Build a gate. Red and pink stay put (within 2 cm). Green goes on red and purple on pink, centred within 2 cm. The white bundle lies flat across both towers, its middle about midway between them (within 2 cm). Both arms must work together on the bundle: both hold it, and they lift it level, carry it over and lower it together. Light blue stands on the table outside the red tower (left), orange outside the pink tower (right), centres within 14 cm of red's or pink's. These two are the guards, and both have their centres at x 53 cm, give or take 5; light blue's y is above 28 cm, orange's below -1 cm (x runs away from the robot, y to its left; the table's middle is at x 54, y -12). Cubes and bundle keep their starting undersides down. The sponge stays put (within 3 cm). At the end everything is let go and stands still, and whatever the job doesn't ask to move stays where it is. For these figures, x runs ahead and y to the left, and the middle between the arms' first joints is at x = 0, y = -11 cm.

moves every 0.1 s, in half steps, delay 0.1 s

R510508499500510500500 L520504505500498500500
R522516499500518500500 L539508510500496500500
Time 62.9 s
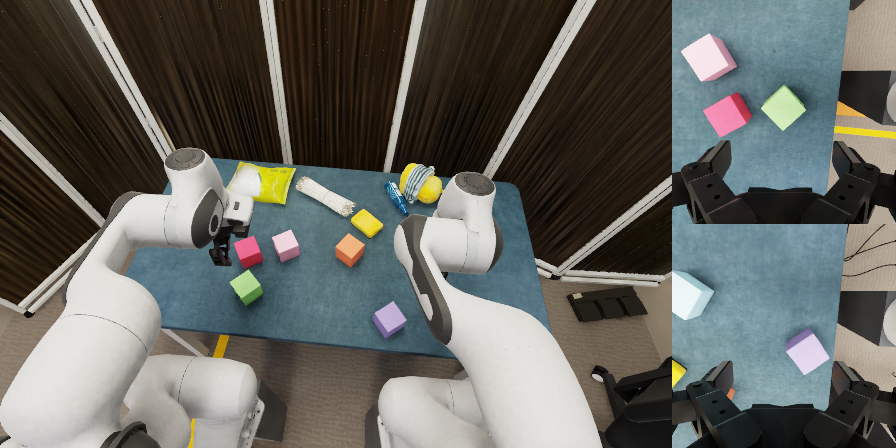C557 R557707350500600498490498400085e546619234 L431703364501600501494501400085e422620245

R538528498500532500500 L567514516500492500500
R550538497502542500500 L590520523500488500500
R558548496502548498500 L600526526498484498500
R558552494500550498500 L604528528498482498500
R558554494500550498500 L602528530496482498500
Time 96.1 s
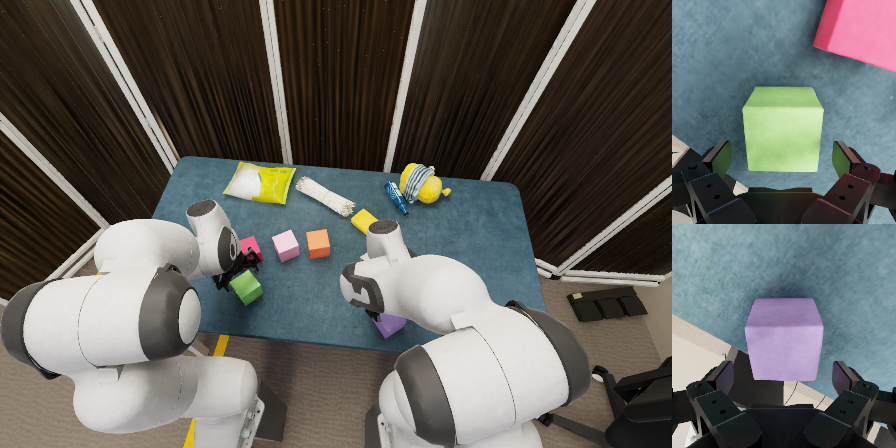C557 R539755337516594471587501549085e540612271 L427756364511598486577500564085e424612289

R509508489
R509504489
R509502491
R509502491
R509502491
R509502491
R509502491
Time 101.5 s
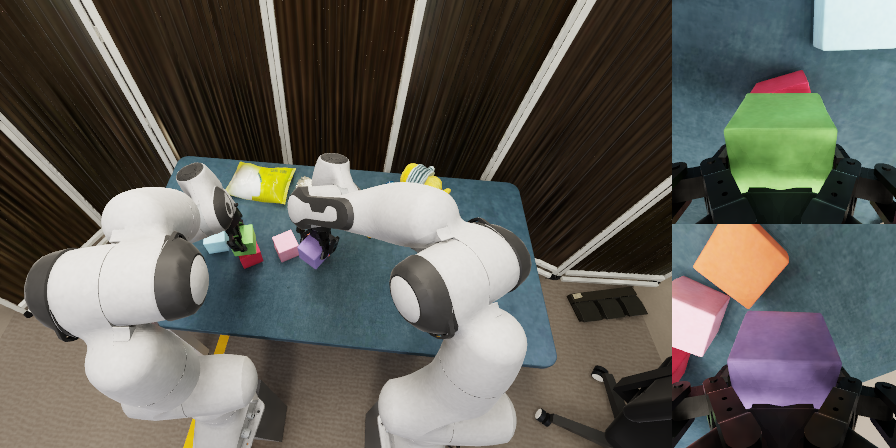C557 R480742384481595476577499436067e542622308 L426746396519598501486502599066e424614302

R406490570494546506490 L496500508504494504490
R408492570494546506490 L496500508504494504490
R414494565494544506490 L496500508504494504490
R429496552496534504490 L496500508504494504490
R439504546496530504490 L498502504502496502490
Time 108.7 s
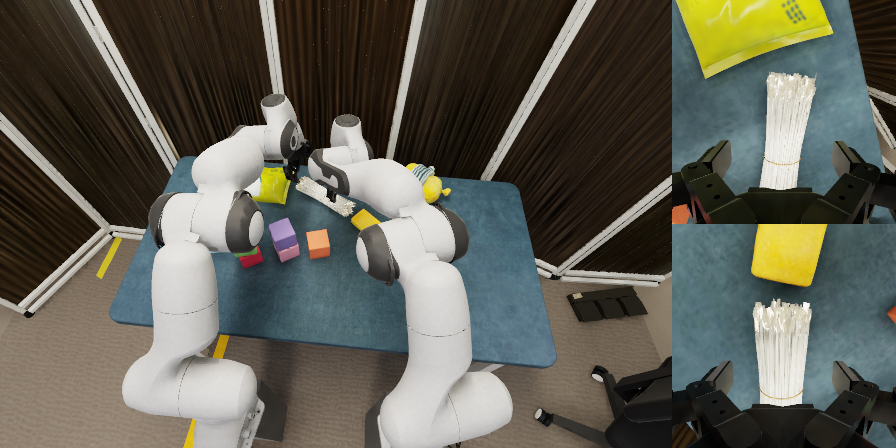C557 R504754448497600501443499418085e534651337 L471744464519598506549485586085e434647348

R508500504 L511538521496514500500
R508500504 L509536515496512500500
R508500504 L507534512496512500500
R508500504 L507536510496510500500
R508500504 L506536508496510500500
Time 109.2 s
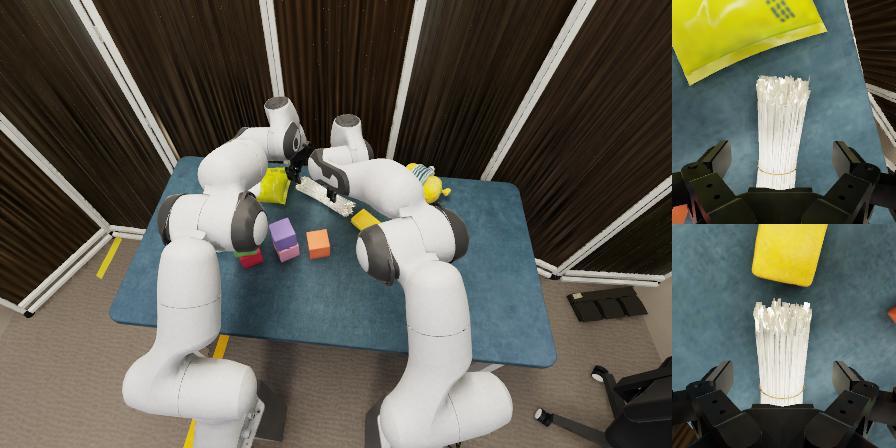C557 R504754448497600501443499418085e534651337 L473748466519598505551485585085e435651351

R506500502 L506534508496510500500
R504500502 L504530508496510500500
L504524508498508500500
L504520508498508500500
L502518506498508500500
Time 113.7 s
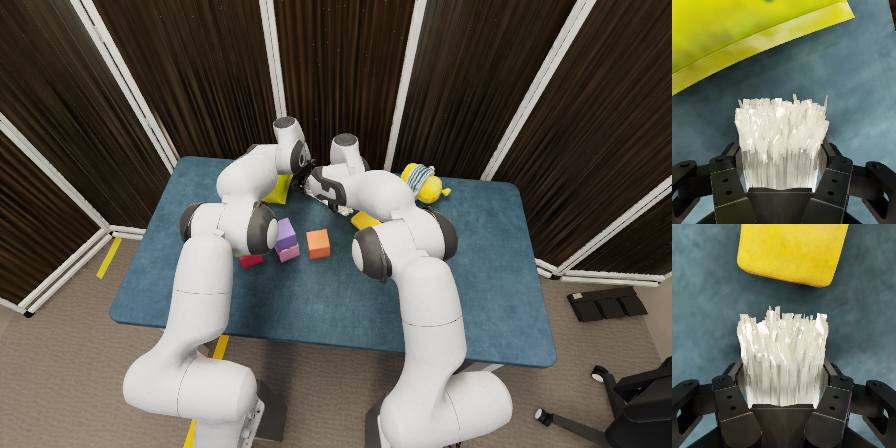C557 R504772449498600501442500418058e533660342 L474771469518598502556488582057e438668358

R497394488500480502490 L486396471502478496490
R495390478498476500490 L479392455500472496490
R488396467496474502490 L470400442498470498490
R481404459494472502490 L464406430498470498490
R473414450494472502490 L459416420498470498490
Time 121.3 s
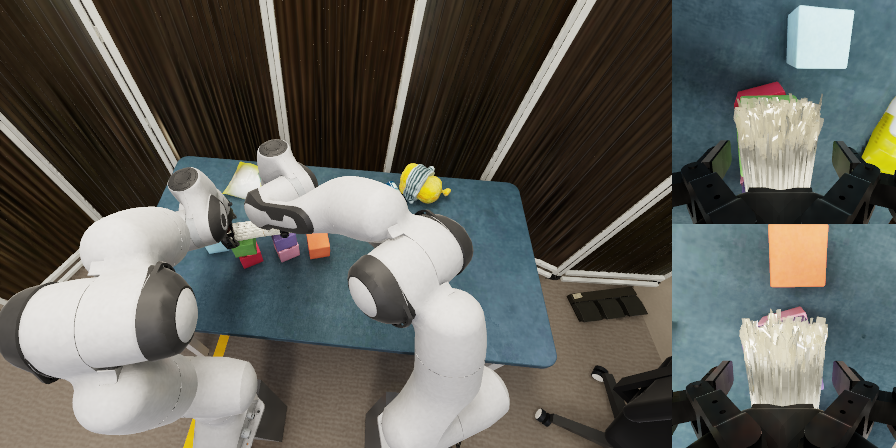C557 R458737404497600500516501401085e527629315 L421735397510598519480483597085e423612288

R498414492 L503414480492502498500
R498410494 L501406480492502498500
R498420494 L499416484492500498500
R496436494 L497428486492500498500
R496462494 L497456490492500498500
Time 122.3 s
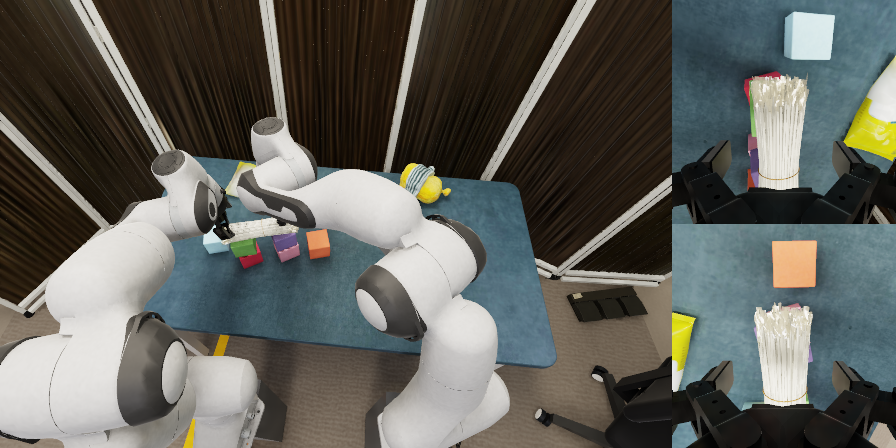C557 R458719403497600501515502401085e529625309 L422717394511597521480482596085e424612272

R494500496496496500500 L496500498490502499500
R494498498496496500500 L496500498490502501500
R492498498 L496500498490502501500
R494498500 L496500498490502499500
R494498500 L498500500490500499500
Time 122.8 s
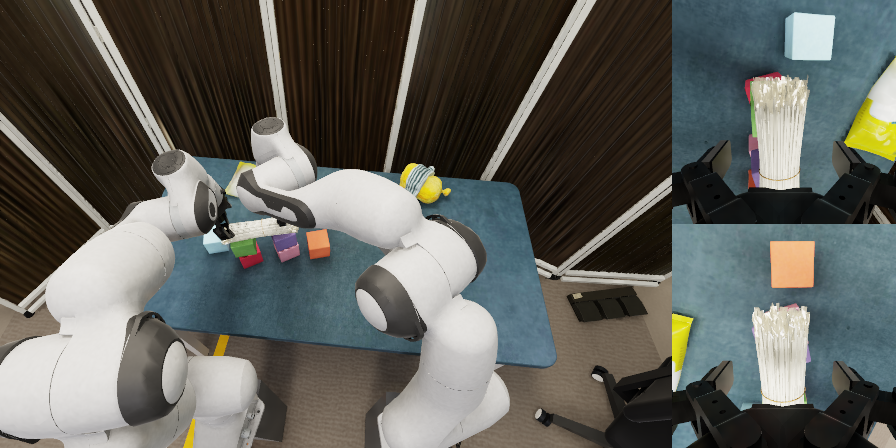C557 R458719403497600501515501401085e529625309 L422717394511597520480482596085e424612272

R494500500 L496500500490500499500
R494500500 L498500500490500499500
R494500500 L498500500490502499500
R494500500 L498500500490502499500
R494500500 L498500500490502499500
R494500502 L496500500490502499500
R494500502 L496500500490502499500
R496502504 L496500500492502498500
R496504504 L496502502492502498500
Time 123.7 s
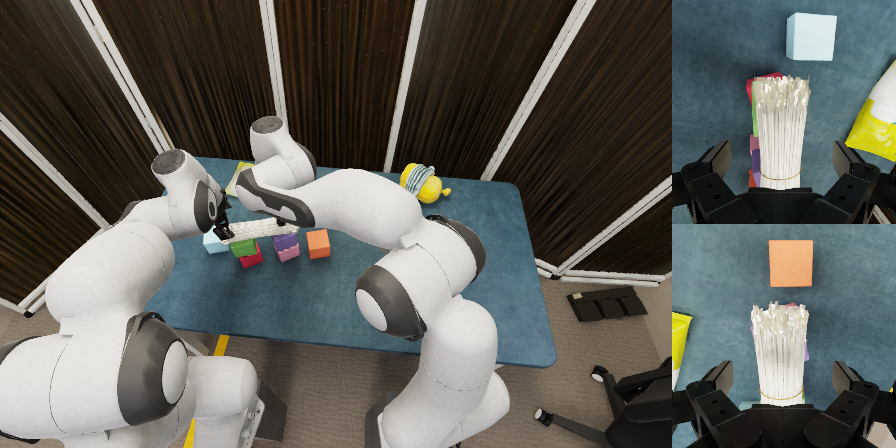C557 R458718402497600500516500401085e529625309 L422717394511597520480483596085e424612272

R496504504 L498502500492502498500
R498506504 L498502500492502498500
R498504504 L498502500492502498500
R498504502 L498502502492502498500
L498502502492502498500
L496502504494502500500
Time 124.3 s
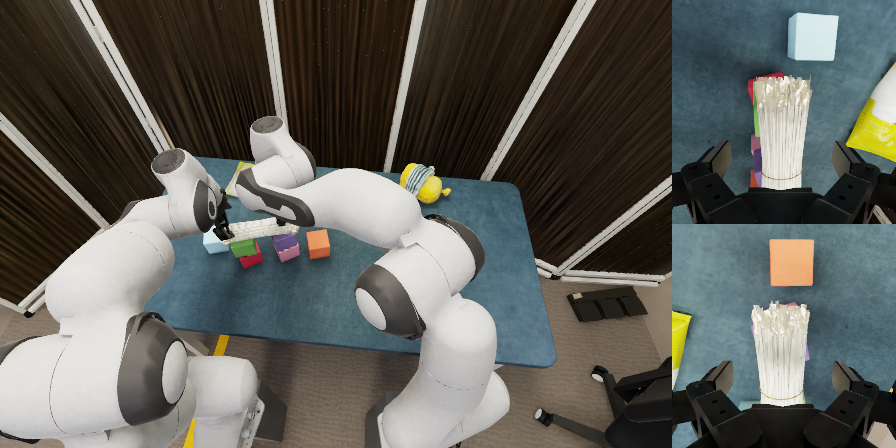C557 R457719403497600500517500401085e529625309 L422717393511598519480484597085e424612272

L496502504494502500500
L496504504494500500500
L496504504494500500500
L496504504
L496504504
L496504504
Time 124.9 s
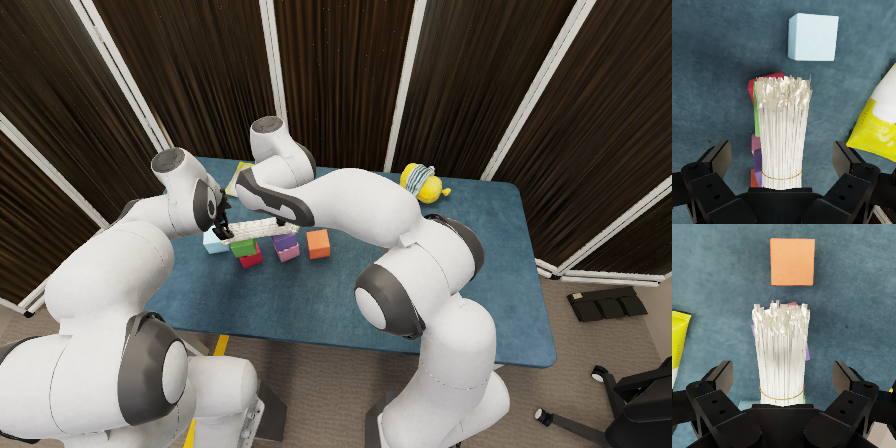C557 R457719403497600499517500401085e529625310 L422717393511598518480484597085e424612272

L498504504
L498502504
L500502504
hold
hold
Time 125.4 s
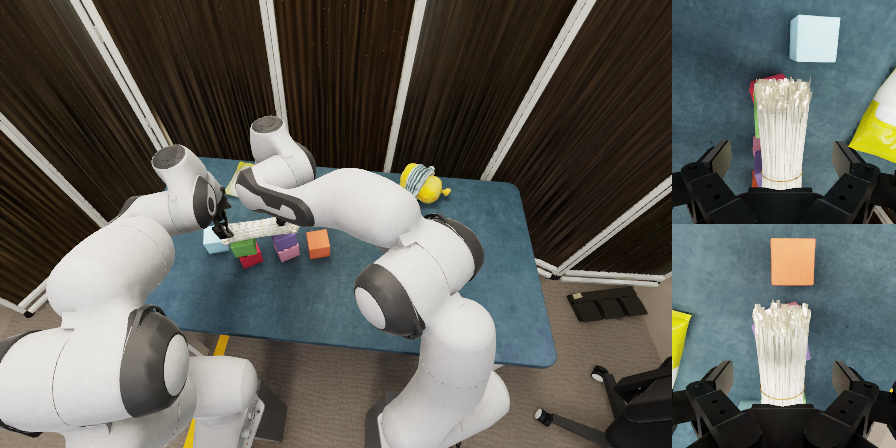C557 R457719403497600499517500401085e528625310 L421717394511598516480486597085e424612274

hold
hold
hold
hold
hold
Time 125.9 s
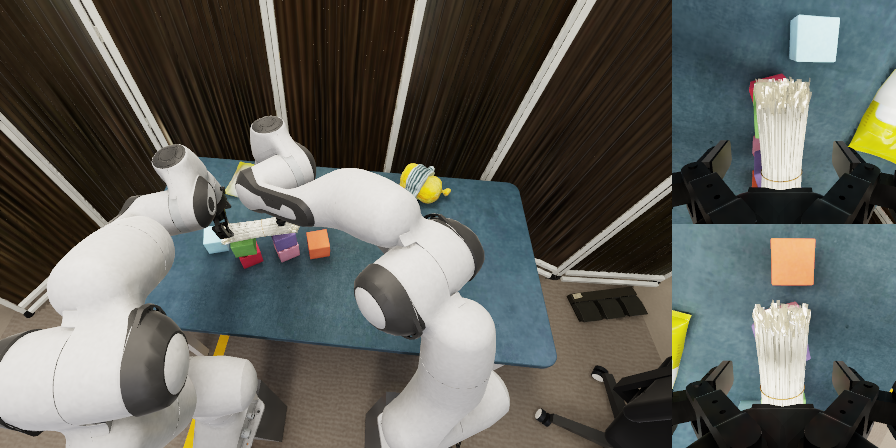C557 R457719403497600499517500401085e528625310 L421717394511598516480486597085e424612274

done
